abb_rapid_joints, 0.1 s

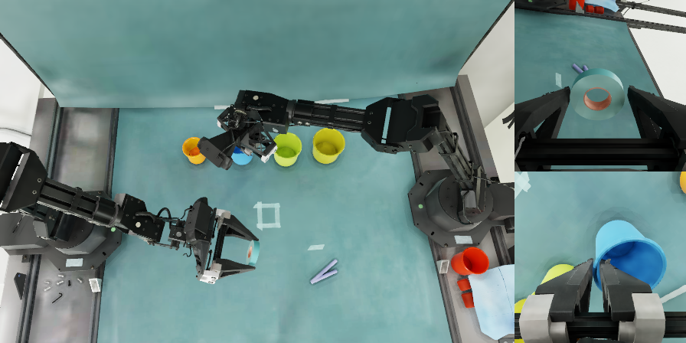R joints -18 38 -30 1 81 -64, 166 36 105, -2 1 -100, 70 71 -1, 5. L joints -13 1 54 1 -39 -15, -103 45 154, -23 -93 -28, -96 17 24, 58. Camera -240 20 976, 37 0 -93, -6 -100 -2
T_ROB_R: MoveAbsJ [-18.4,38.4,-29.7,1.0,81.1,-64.2], vmax, fine, tool0;
T_ROB_R: g_MoveTo 4.8;
T_ROB_L: MoveAbsJ [-13.2,1.0,54.3,1.0,-39.3,-15.1], vmax, fine, tool0;
T_ROB_L: g_MoveTo 57.9;

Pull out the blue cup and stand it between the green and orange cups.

T_ROB_R: MoveAbsJ [-18.4,38.2,-29.9,1.1,81.1,-64.0], vmax, fine, tool0;
T_ROB_R: g_MoveTo 0.0;
T_ROB_L: MoveAbsJ [-7.8,13.2,45.8,0.5,-53.5,-6.4], vmax, fine, tool0;
T_ROB_L: g_MoveTo 17.7;
